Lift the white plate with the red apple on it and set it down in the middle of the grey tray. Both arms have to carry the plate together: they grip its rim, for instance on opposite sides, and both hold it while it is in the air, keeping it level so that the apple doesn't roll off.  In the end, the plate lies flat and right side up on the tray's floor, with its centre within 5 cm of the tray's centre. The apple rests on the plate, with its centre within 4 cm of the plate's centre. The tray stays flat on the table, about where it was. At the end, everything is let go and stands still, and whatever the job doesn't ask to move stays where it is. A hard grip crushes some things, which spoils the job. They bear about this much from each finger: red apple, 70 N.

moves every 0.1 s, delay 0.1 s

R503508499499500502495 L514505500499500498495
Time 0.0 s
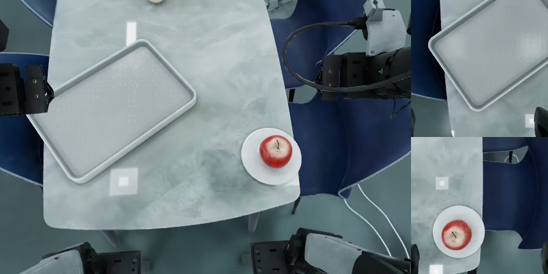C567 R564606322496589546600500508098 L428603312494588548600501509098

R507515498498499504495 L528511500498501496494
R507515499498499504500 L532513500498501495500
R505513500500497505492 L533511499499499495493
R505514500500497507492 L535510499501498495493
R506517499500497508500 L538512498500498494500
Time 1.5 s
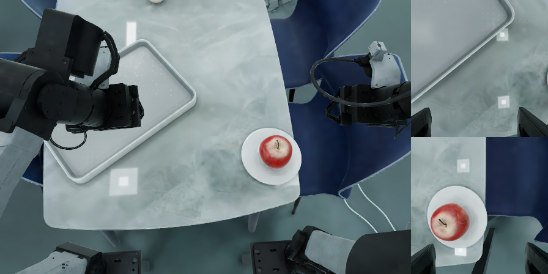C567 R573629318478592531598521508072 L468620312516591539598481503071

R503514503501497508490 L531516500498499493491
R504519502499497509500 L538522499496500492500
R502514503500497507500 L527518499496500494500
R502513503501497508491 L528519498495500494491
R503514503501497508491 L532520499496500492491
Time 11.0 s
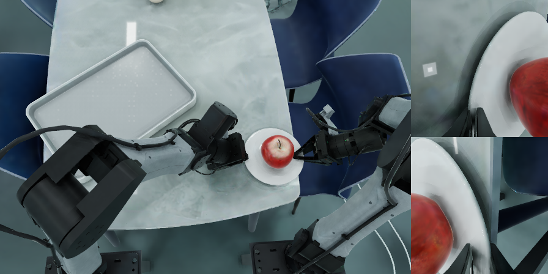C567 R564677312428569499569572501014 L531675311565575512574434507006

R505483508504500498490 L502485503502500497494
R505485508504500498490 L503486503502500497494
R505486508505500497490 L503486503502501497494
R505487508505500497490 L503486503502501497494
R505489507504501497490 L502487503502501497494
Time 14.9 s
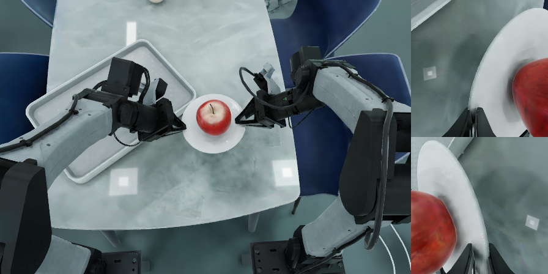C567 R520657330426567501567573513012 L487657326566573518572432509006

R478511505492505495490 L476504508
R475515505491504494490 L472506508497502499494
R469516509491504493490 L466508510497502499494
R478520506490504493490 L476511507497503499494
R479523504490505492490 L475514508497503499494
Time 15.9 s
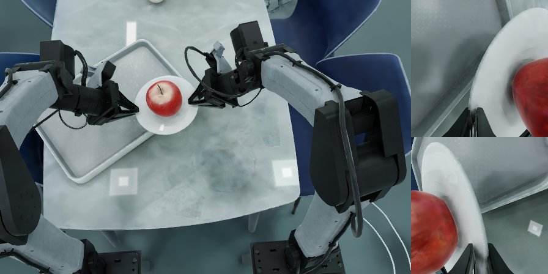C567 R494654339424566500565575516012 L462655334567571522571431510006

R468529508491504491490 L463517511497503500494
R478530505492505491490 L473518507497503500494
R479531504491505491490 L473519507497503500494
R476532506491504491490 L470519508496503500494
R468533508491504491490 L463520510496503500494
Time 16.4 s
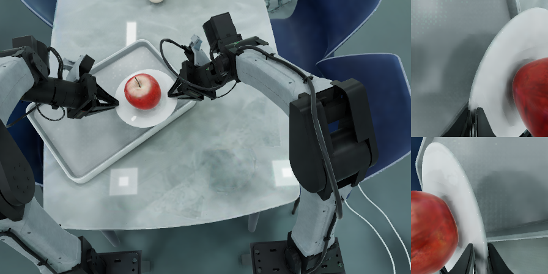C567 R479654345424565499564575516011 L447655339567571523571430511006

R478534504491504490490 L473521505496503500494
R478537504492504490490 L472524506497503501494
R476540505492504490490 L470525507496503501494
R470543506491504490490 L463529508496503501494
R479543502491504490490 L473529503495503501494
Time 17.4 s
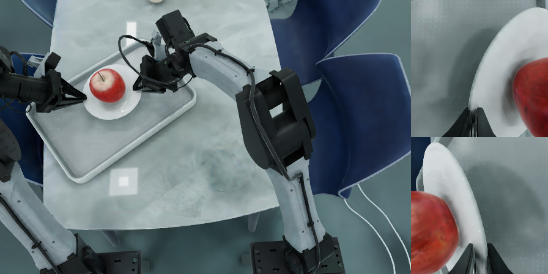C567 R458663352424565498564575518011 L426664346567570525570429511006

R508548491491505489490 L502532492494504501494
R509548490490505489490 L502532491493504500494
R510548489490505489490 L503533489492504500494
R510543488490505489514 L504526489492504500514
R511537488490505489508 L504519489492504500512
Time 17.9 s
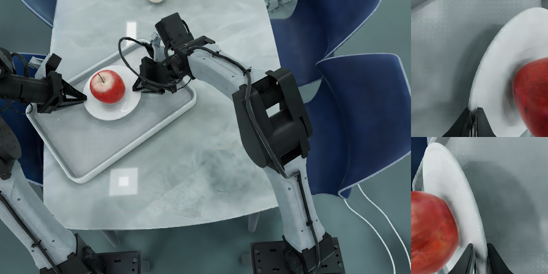C567 R458664354425566499565574518013 L426665347566570526571430509008

R512533487490504490514 L503515489492503500518
R509524484489501493506 L499513491491502502509
R515507483489500494507 L490500491491502503508
R520489486490500496500 L483487490492502504500
R525466492493500498527 L472476490494501505527
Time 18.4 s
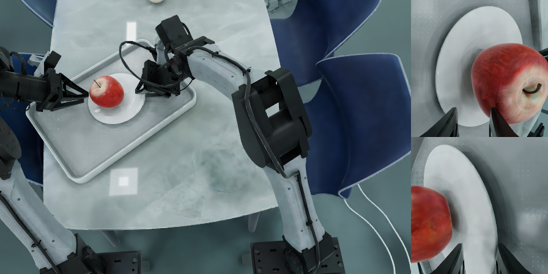C567 R462668352432573498572568511029 L427658346570567523568427508029

R531445498497500501526 L463470489494501505525
R523453500499499503512 L467487491494501506512
R512471497500498503500 L477512494494502506500
R504495489496497501500 L489533490489502503500
R503509484493497499500 L493535489487502502500
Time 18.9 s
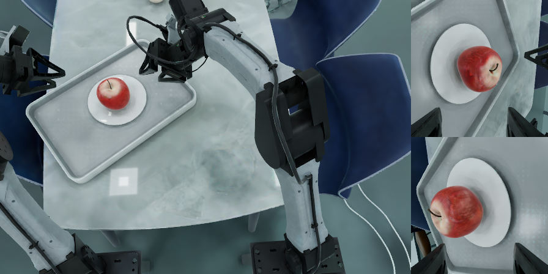C567 R469652356430572502571569512054 L419641346568567528569428504054

R503510485493498499500 L493535489486501502500
R503510485493498499500 L493535490486501502500
R502509487493499499500 L492534491487501502500
R502509490495499499500 L493527492490501502500
R501506493497499500500 L494516494494500503500
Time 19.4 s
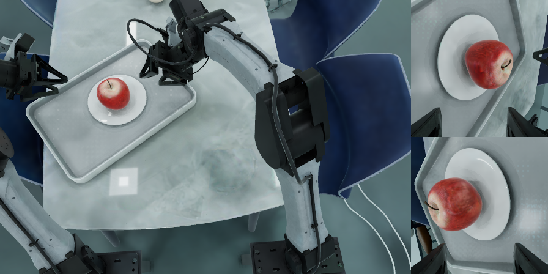C567 R469653353431572498571569510054 L419649345569570521570429509054

R501505495 L496506496497500502500
R500502498 L498502498
hold
R500498501
R500498501
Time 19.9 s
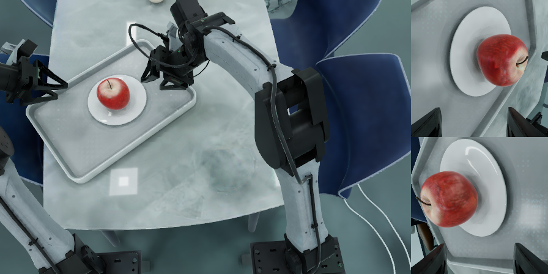C567 R470654351431572495572569509054 L417650344567572519571431510054

R500498501
R500498501
hold
hold
R500498501
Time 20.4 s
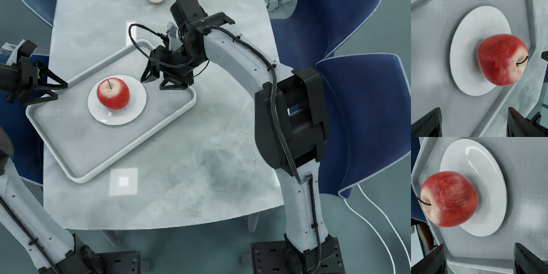C567 R470654351431572495572569509054 L417650343567572519571431511054

hold
hold
hold
hold
hold
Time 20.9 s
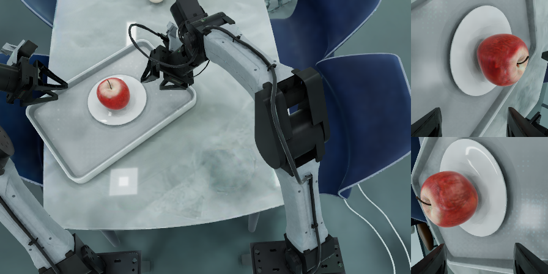C567 R470654351431572495572569509054 L417650343567572519571430511054

hold
hold
hold
hold
hold
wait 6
done
